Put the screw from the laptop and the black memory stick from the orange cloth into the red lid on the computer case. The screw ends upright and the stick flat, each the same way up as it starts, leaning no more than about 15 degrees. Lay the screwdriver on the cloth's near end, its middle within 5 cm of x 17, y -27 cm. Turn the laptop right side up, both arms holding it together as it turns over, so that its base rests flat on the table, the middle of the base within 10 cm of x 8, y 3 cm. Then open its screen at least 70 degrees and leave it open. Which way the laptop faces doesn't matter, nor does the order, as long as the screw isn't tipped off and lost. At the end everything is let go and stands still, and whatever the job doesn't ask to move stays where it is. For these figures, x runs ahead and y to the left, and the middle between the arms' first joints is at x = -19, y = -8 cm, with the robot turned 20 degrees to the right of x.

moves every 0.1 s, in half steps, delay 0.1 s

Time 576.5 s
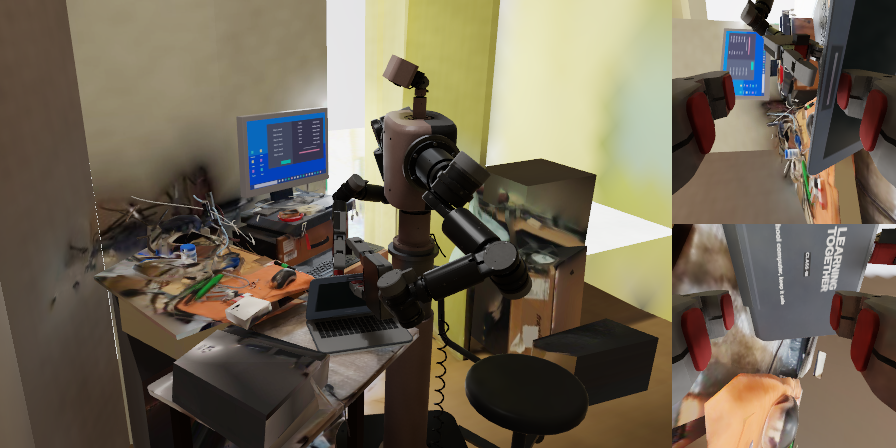C520 R505700677499534406500406466106e555671809 L516670644472509596503600491106e591624540

Re495498512 L496488524504500502500
L496490520
L496492522
L495492526502500500500
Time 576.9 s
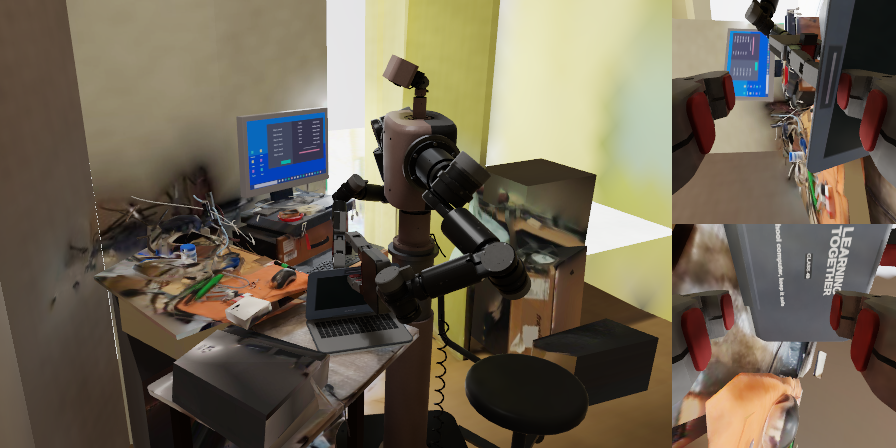C520 R505700678499534406500406466106e554671810 L514667649472507596502600493106e589625539

L495490526504500500500
L493490525
L496492524504500502500
L502494500
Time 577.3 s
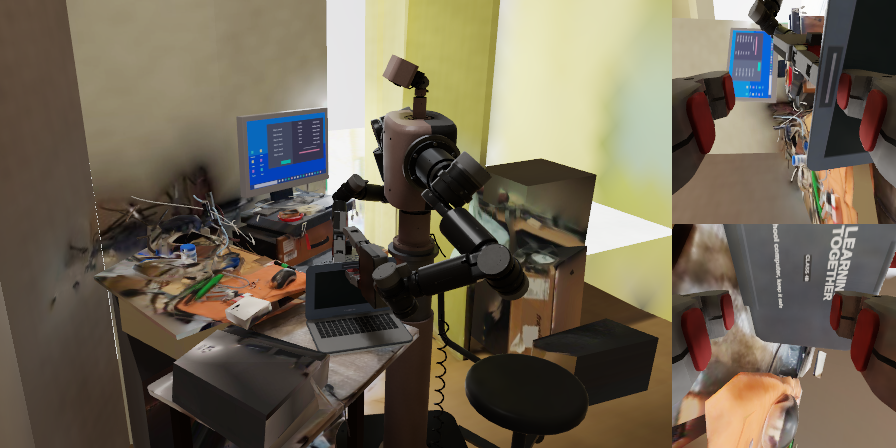C520 R505700678499534406501406466106e554671810 L513665655472505596502600495106e588626539

L506494481
L507496475
L507498475
Re495498512 L506498479
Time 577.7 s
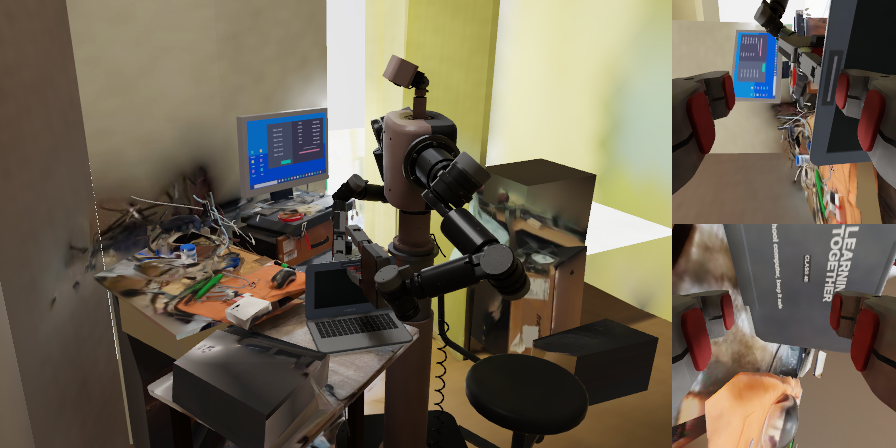C520 R505700678499534406500406466106e554671810 L515663652472503596501600497106e589626540

Re495498512 L506498481
L506498483
L504498484
L503498486
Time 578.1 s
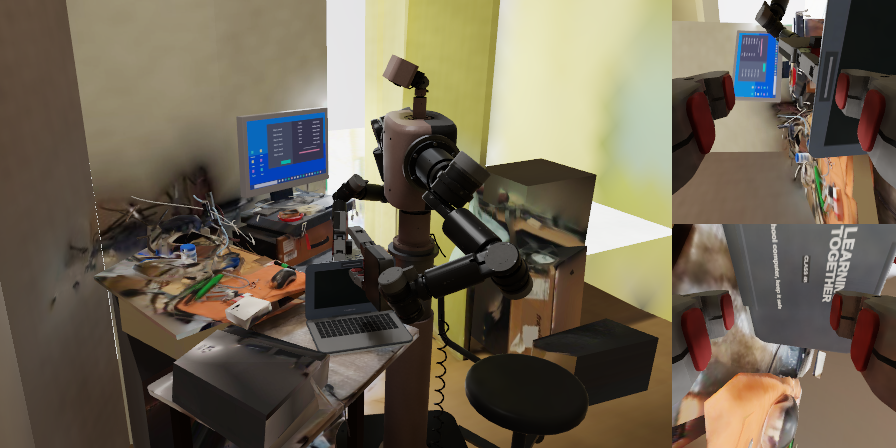C520 R505700678499534406500406466106e554671811 L516663648472503596501600497106e592625540

L503498486
L503498486
L503498488
L503498490
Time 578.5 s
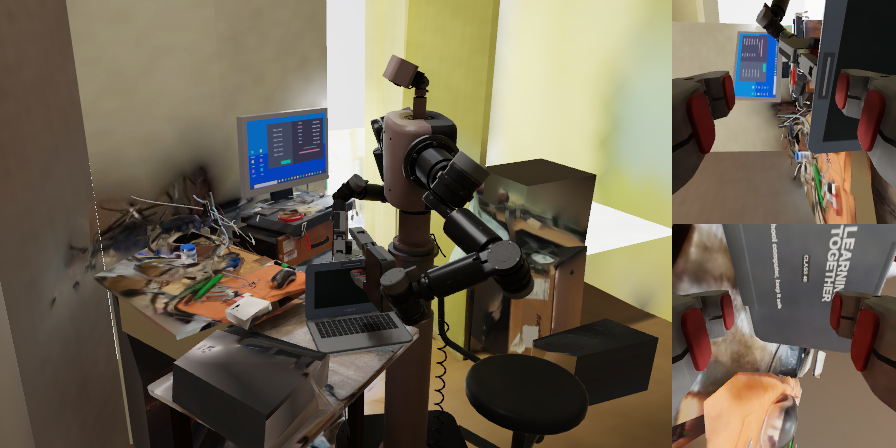C520 R505700678499534406501406466106e553671811 L517662645473503596501600497106e593624540

L501498492
L501500492
L503500492
Re493498511 L503500494
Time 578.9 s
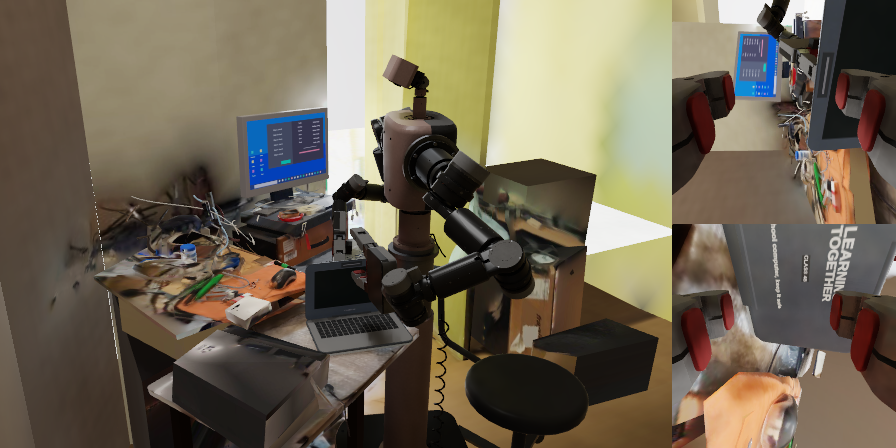C520 R505700678499534406501406466106e553671812 L518662643472503596501600497106e593624541

Re493498513 L501500494
L501498494
L500498496
L500500496
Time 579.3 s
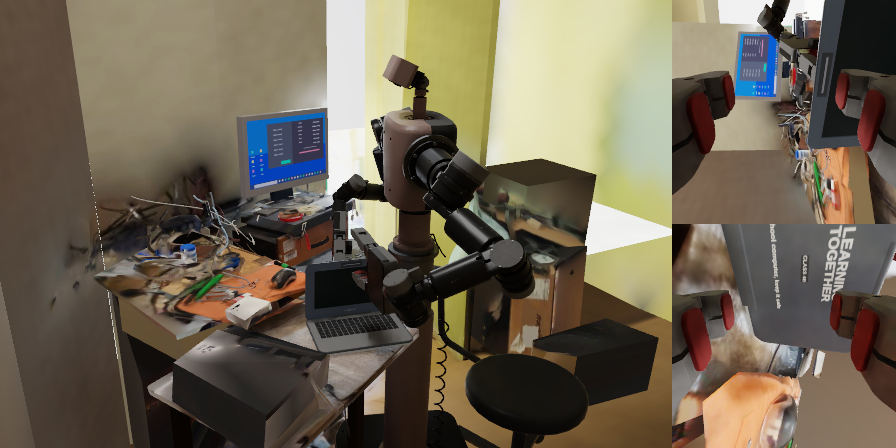C520 R505700678499534406500406466106e552671813 L518662642472503596501600497106e594624541

L501500494
L501500494
L500500496
L502498496
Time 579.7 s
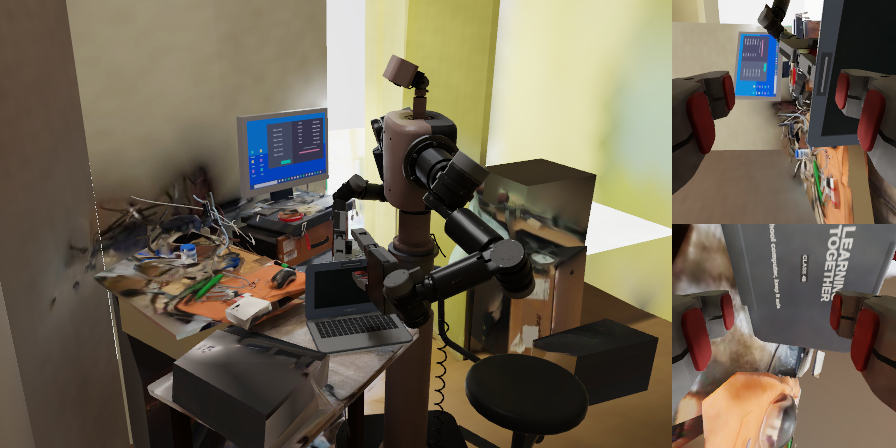C520 R505700678499534406501406466106e552670813 L518662641472503596501600497106e594624541

L502498496
L500500496
L500500496
L500500496
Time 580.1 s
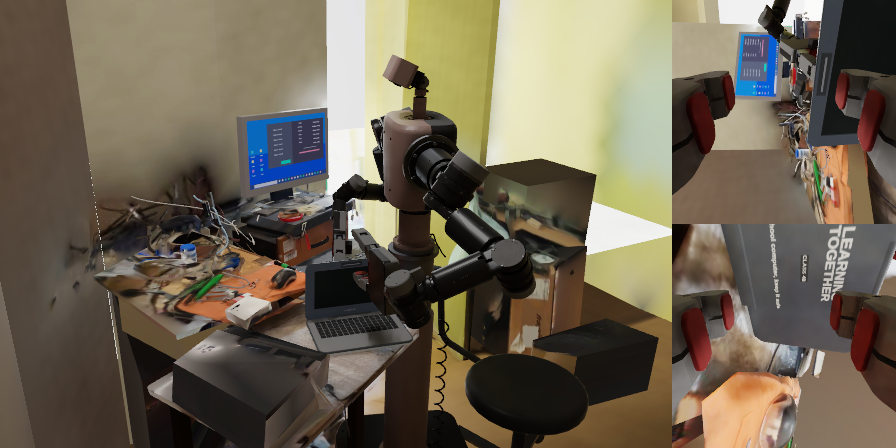C520 R505700678499534406501406466106e552670813 L519662640472503596501600497106e595624541

Re493498511
Re493498511
hold
hold
